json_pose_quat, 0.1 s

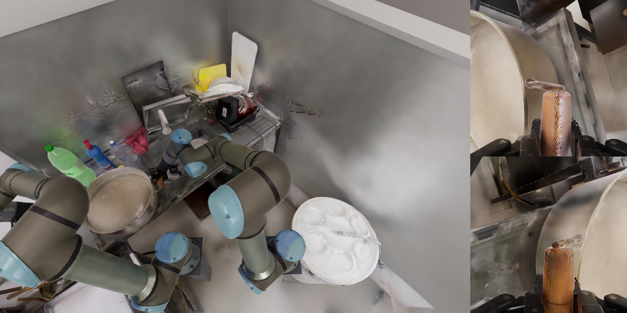R 310 346 145, -22 52 -82, -31 76 57, 26. L 157 729 147, 21 -53 -82, -31 76 -57, 30. Camera -173 -19 1099, 54 0 -84, -1 -100 -1
{"right": {"position": [0.310, 0.346, 0.145], "rotation": [0.063, 0.183, -0.937, -0.291], "gripper": 0.026}, "left": {"position": [0.157, 0.729, 0.147], "rotation": [0.055, -0.184, 0.936, -0.296], "gripper": 0.030}}

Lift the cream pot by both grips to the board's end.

{"right": {"position": [0.311, 0.346, 0.147], "rotation": [0.058, 0.183, -0.936, -0.295], "gripper": 0.000}, "left": {"position": [0.156, 0.729, 0.144], "rotation": [0.057, -0.185, 0.936, -0.294], "gripper": 0.000}}
